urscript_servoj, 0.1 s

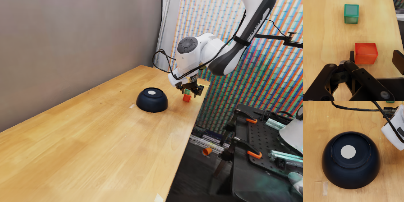R joints 5 24 -2 -135 -60 139 -36, 467 -78 51, 0 -59 -80, -100 -2 2, 64. Camera 305 633 406, 41 -75 -52, -85 -52 9
servoj([0.0921, 0.4202, -0.0392, -2.3481, -1.0518, 2.4201, -0.6259])
rq_move(70)

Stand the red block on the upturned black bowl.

servoj([0.0890, 0.5098, -0.0628, -2.2944, -1.0935, 2.4584, -0.5599])
rq_move(68)
